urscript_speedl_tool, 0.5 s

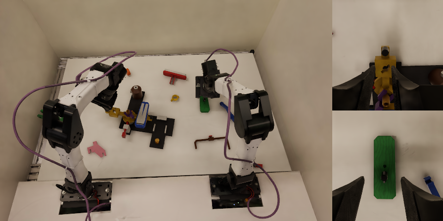R 185 886 605, -1 86 50, 100 1 1, 59. L -273 819 504, -48 87 11, 20 -1 98, 27. Camera 945, -1 86 51, 100 1 0

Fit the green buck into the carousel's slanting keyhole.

speedl(in_tool([0.009, 0.000, 0.060, 0.01, 0.03, 0.01]), a=5) # right
rq_move(73) # right
speedl(in_tool([0.000, 0.000, 0.000, 0.00, 0.00, 0.00]), a=5) # left
rq_move(171) # left
